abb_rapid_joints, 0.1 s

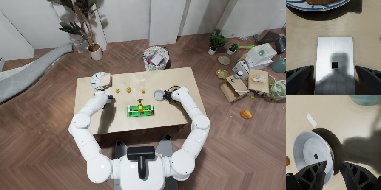R joints -19 -48 -6 -53 162 35 -30, 577 -238 36, 32 38 -87, -56 -67 -50, 26. L joints 1 -56 41 -58 -138 25 22, 603 310 28, 42 6 -91, 14 -99 0, 78. Camera 1 -6 1289, 44 -2 -90, -5 -100 0
T_ROB_R: MoveAbsJ [-18.8,-48.5,-6.2,-52.6,162.2,34.6,-30.2], vmax, fine, tool0;
T_ROB_R: g_MoveTo 25.9;
T_ROB_L: MoveAbsJ [0.5,-55.7,41.1,-57.6,-138.1,24.8,22.4], vmax, fine, tool0;
T_ROB_L: g_MoveTo 78.2;

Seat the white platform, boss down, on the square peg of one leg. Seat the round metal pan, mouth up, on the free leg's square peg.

T_ROB_R: MoveAbsJ [-19.7,-49.8,-5.7,-50.9,161.7,34.9,-29.7], vmax, fine, tool0;
T_ROB_R: g_MoveTo 25.7;
T_ROB_L: MoveAbsJ [1.6,-56.9,41.0,-55.4,-137.9,25.0,21.3], vmax, fine, tool0;
T_ROB_L: g_MoveTo 78.8;
